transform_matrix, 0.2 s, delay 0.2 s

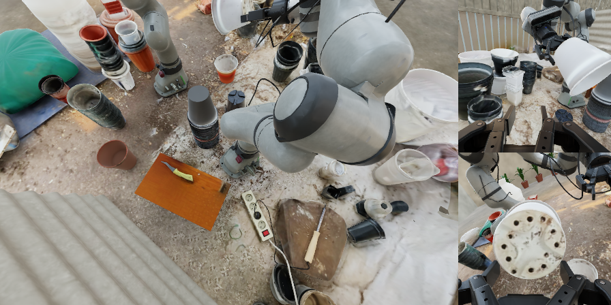R 241 -16 449, -34 85 -41, 91 18 -37, 87. L 386 203 424, -17 -94 -28, -98 15 9, 40. Camera -281 -524 863, 23 28 -93, 76 -64 0
right matrix: 0.242 0.909 -0.340 0.241 0.498 0.185 0.847 -0.016 0.833 -0.374 -0.408 0.449; gripper: 0.087
left matrix: 0.043 -0.984 -0.172 0.386 -0.290 0.152 -0.945 0.203 0.956 0.091 -0.279 0.424; gripper: 0.040

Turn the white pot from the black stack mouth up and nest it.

right matrix: 0.369 0.911 -0.185 0.298 0.217 0.109 0.970 0.007 0.904 -0.398 -0.158 0.432; gripper: 0.073
left matrix: 0.024 -0.985 -0.171 0.397 -0.008 0.170 -0.985 0.208 1.000 0.025 -0.004 0.453
